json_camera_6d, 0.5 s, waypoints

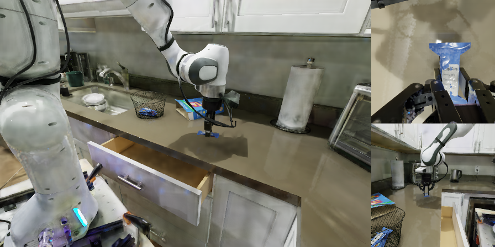R 98 39 772, -3 89 46, -27 43 -86, 27. Camera 430, 2 -90 -44
{"arm": {"position": [0.098, 0.039, 0.772], "rotation": [0.961, 0.151, -0.230, -0.273, 0.431, -0.860], "gripper": 0.027}}

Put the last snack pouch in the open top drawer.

{"arm": {"position": [0.094, 0.024, 0.758], "rotation": [0.964, 0.139, -0.229, -0.266, 0.424, -0.865], "gripper": 0.000}}
